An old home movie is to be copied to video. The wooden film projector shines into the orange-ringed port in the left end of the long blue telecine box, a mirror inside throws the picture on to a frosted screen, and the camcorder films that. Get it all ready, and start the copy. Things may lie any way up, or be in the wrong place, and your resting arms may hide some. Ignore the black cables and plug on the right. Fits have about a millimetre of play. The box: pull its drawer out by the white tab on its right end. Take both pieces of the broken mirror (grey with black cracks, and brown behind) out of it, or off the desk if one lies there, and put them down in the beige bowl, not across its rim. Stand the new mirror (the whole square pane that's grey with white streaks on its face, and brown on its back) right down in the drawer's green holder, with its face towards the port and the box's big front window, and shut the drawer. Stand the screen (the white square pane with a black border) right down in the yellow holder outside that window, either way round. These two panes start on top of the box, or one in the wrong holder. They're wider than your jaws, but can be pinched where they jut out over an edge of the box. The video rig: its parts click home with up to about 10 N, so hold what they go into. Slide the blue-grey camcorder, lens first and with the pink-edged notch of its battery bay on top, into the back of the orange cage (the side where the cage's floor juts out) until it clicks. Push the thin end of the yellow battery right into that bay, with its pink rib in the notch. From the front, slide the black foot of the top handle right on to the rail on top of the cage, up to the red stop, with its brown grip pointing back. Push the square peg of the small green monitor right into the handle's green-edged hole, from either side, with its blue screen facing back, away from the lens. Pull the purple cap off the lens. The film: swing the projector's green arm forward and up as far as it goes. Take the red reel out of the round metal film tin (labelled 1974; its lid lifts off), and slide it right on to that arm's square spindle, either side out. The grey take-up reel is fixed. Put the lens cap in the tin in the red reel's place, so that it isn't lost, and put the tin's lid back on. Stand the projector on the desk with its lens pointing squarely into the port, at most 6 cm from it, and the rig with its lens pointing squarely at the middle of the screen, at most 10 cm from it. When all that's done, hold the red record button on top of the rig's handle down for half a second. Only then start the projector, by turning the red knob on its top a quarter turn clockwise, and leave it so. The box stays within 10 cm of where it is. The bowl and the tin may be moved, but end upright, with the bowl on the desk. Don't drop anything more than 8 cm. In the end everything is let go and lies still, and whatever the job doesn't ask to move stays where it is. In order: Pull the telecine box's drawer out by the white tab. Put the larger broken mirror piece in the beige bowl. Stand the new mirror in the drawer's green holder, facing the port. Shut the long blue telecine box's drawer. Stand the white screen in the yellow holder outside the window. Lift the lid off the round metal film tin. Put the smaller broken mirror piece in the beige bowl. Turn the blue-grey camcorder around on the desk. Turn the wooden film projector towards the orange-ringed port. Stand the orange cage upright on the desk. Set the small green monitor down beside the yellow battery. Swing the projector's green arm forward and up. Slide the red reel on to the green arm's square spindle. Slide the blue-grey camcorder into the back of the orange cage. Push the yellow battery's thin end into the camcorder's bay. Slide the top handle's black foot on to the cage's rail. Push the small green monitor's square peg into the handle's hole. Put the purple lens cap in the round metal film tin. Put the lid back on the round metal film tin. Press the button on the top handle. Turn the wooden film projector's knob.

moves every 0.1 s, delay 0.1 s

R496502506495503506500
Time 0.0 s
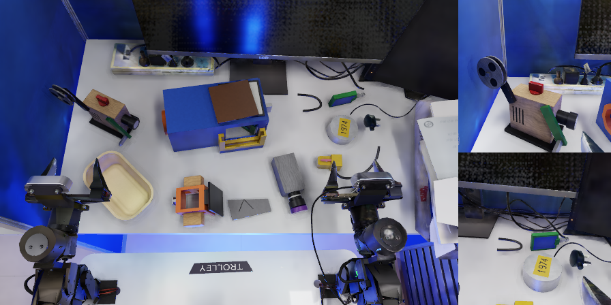C568 R575677318498510599600491503088 L425669315499501600600500501088

R491503512491506512500
R491498515491510515493
R493494516492512516493
R493496516492512517493
R492497516492511517500
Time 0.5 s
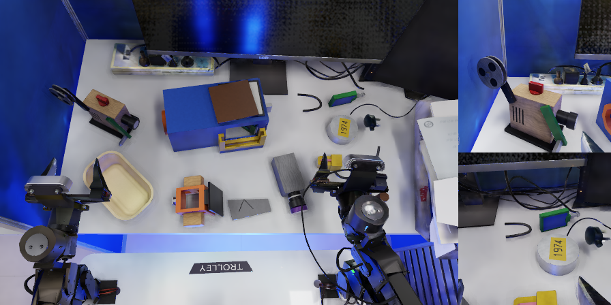C568 R569680323504529596600506494081 L425669315499501600600500501088

R491498515491511517495
R491500515490510517500
R491502514489510517494
R490503514489510517500
R489503513489510517494
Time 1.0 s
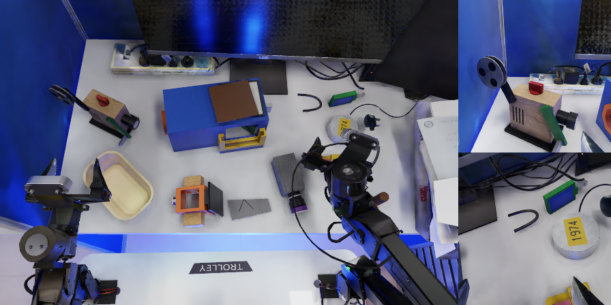C568 R564680331508548587593527476073 L425669315499501600600500501088

R488504513488509517500
R487504513488509516495
R488504513488509516500
R489504512488509516495
R488504512488509516500
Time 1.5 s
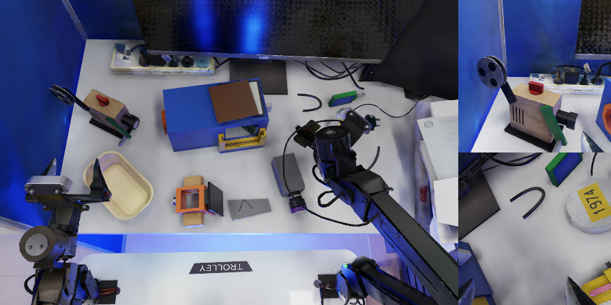C568 R558682338506567574580541457065 L425669315499501600600500501088

R488504512487509516494
R488504512487509516500
R488504512487509516495
R487504511487509516500
R487504511487509516494
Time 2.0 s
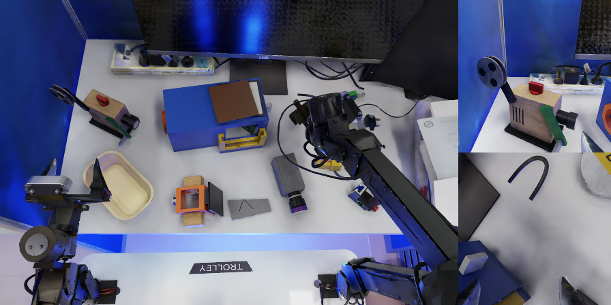C568 R552684346497581558562547437058 L425669315499501600600500501088

R487504511487509516495
R488503511487509516494
R487503510487509516500
R487503510487509515495
R486503510487509515500
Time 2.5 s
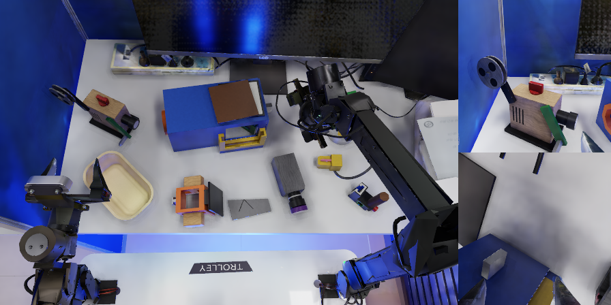C568 R545685353483589542541545420049 L425669315499501600600500501088

R487502510487508516495
R487501510487508516500
R492500504491506510500
R492500503491505509500
R491499505491505510500
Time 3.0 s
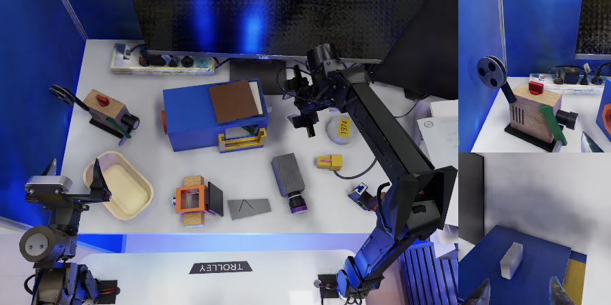C568 R540687358469591528523536410044 L425669315499501600600500501088

R491501505491505510500
R495500501494504506500
R496499501495503505492
R495498502495503505492
R495499503494503506500
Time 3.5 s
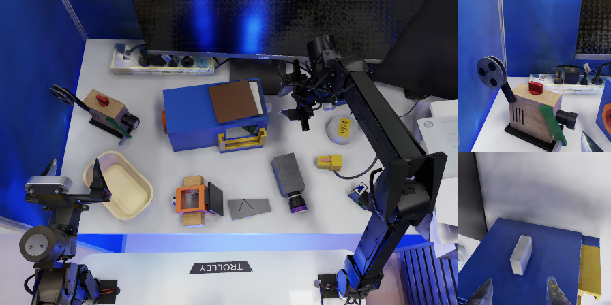C568 R537687362461589522514529405038 L425669315499501600600500501088

R494499502494504507500
R494499502494504507500
R496499500496503505500
R498498498497501502500
R499497498
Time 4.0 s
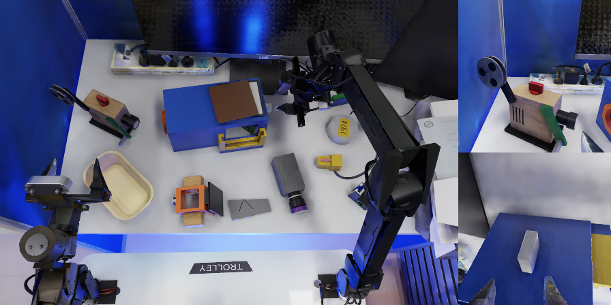C568 R535688364455588518507523403036 L425669315499501600600500501088

R500498498
R500499497
R500498497
R500498498
R500498499
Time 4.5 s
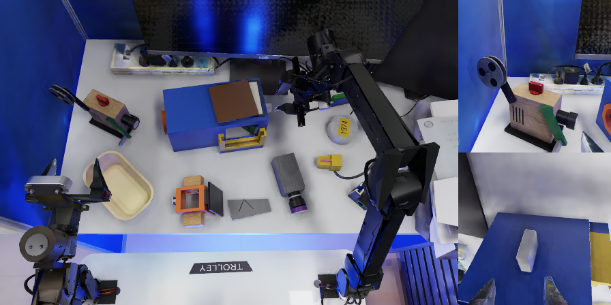C568 R535688363455588516507522403036 L425669315499501600600500501088

hold
hold
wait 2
R493512502
R487524504
R486527504
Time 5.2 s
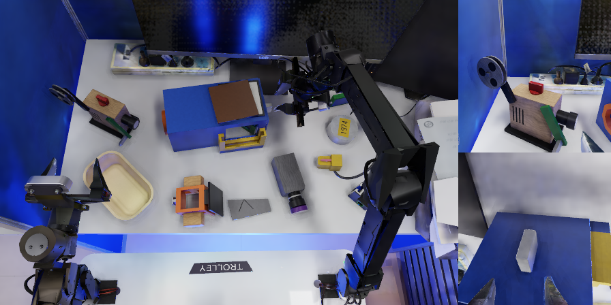C568 R534690363454587516507522403036 L425669315499501600600500501088

R489523505
R495513505
R497509503
R500506501500501499473
R500506500500500499473
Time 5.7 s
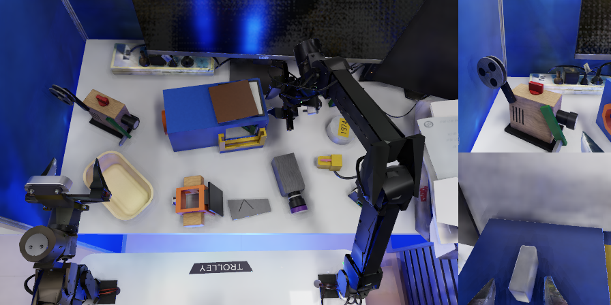C568 R530696365454587516507522403030 L425669315499501600600500501088

R500505500500500499486
R500505500500500499494
R500505500500500499494
R500505500500500499494
R515504503
R529505505
R540505506
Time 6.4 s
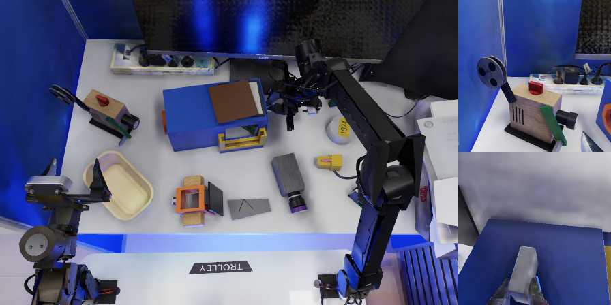C568 R531696365453587516507522403015 L425669315499501600600500501088

R543504506
R539504505
R533505505
R528505504
R518504502
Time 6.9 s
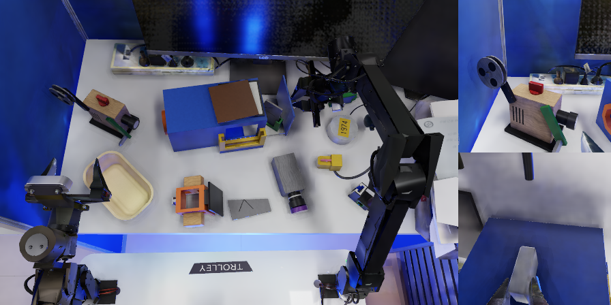C568 R547696368452586516507522403015 L425669315499501600600500501088

R515504502
R515504502
R517504502
R515505502
R513504502
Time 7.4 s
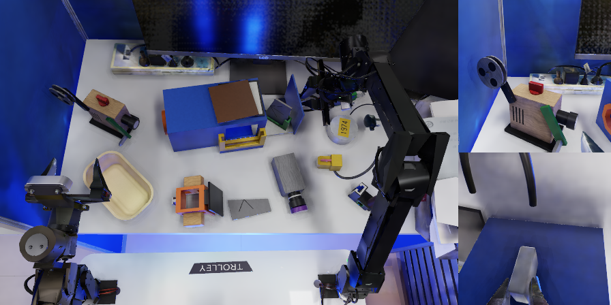C568 R553696369452586516507522403015 L425669315499501600600500501088

R513504502
R513504502
R512505502
R510505502
R507504501
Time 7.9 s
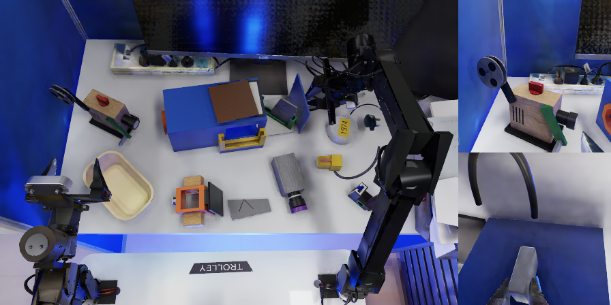C568 R556696369452586516507522403015 L425669315499501600600500501088

R505504501
R505505501
R505504501
R505504501
R505504501
R504504501
R503504501
R503504501
R503504501500501497521
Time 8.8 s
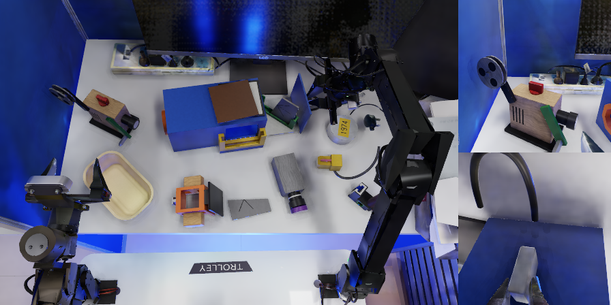C568 R557696369452586516507522403015 L425669315499501600600500501088

R503504501500500497521
R500501499500500500513
R495496498
R495495499
R496494500
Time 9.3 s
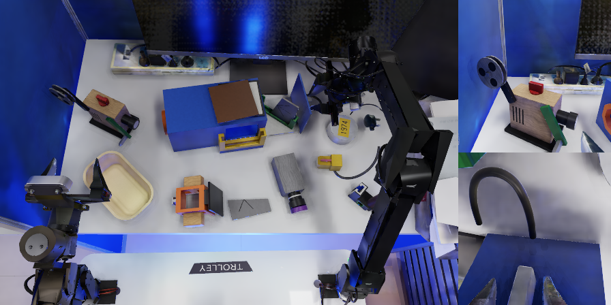C568 R559699370456588516506521402035 L425669315499501600600500501088

R497495500
R505482496
R513468493
R510463493498504499500
R504466493496508498500
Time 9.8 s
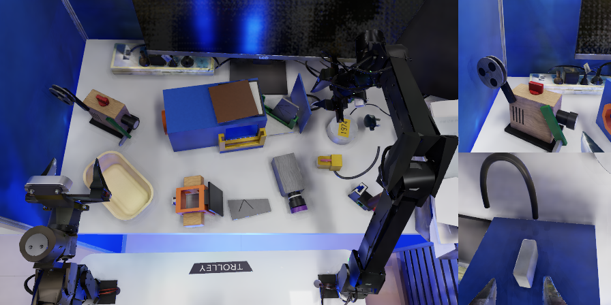C568 R561690369454587517505522403035 L425669315499501600600500501088

R494469490493514498500
R491466489492518497500
R488470490492520496500
R486476489491520496500
R485487489491521497500
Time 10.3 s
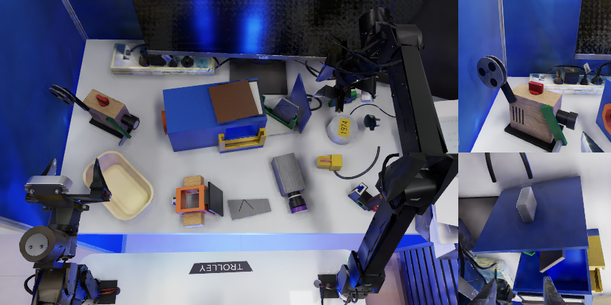C568 R557674366462590520484515402035 L425669315499501600600500501088

R485494490491521497500
R486504492491521496496
R487511494492520496500
R493510497495514497500
R498510500497510498500
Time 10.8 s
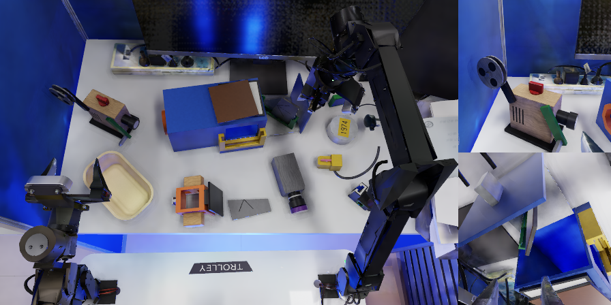C568 R549673361472594517458504409032 L425669315499501600600500501088

R500511501498509498500
R499512501498508497500
R498509501499506498500
R499508501499505498500
R500509501498505498500
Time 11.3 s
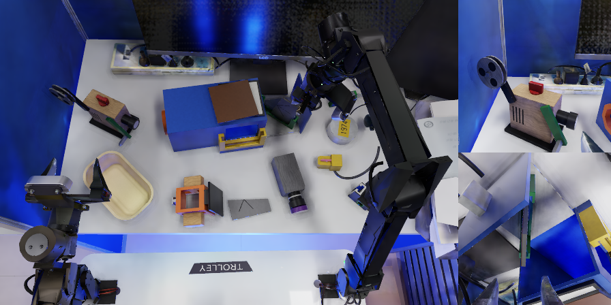C568 R547677361475595517448501415032 L425669315499501600600500501088

R500509501498505498500
R500510501498505498500
R502509501499503498500
R502506501
R503504502
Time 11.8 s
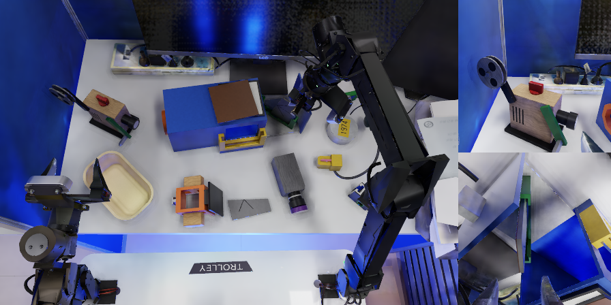C568 R546679361477596517444501417032 L425669315499501600600500501088

R503503501
R503503501
R503503501
R502503501
R501503501
